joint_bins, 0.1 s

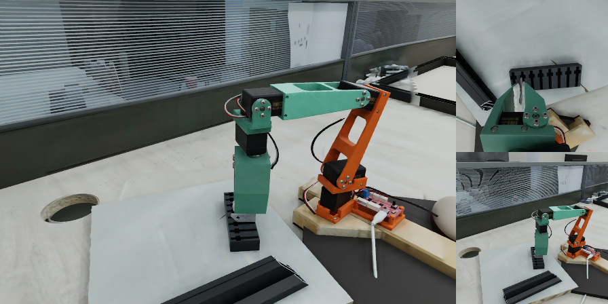R joints -30 -22 16 90 -99, 108 57 72, 2 -2 -100, 23 -97 2, 1. Camera 53 400 298, 21 -88 -42, -97 -23 -1

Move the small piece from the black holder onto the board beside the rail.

126 138 120 121 131 0
